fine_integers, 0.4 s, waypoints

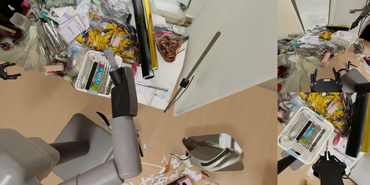R 550 -96 165, 21 24 -95, 82 -57 4, 6. L 266 424 150, 75 -33 -57, -39 -92 1, 70. Camera 358 -348 1064, 19 13 -97, 55 -83 -1
54993,-9573,16528,-26469,-13917,-4539,573,26564,42359,14963,25732,-5181,13417,7040

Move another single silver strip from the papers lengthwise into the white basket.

54942,-12154,3372,-27610,-11342,-3144,2400,26564,42359,14963,25732,-5181,13417,7040
